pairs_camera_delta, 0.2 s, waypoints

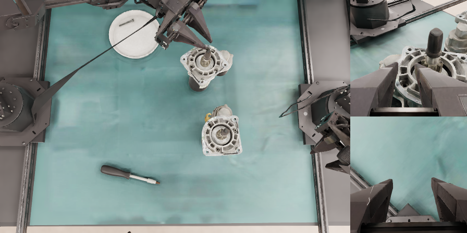R 330 94 597, -32 45 83, -70 -70 12, 39. L 74 -183 651, 76 65 8, -63 76 -17, 16. Camera 799, 2 -19 -98

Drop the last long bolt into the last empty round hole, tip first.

R: position x=+0 y=+0 z=+0 rotation rx=+0.0 ry=-0.1 rz=-0.1 grip=+1 | L: position x=-23 y=-22 z=-18 rotation rx=-3.6 ry=-4.0 rz=-1.6 grip=-1
